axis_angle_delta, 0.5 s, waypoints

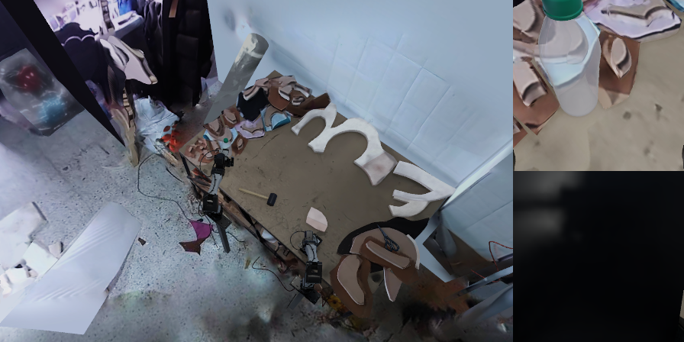R 221 -250 24, 16 3 -99, -6 -100 -4, 80. L 338 603 217, 72 41 -55, 50 -86 1, 97. Camera -509 -392 2525, 35 29 -89, 64 -77 0

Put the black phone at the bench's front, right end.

right position: -0.9 -0.8 -1.2; rotation: -0.77 0.63 -0.06 3.1; gripper: 7.1
left position: 0.0 0.9 1.8; rotation: 0.49 -0.77 0.42 4.5; gripper: 9.8
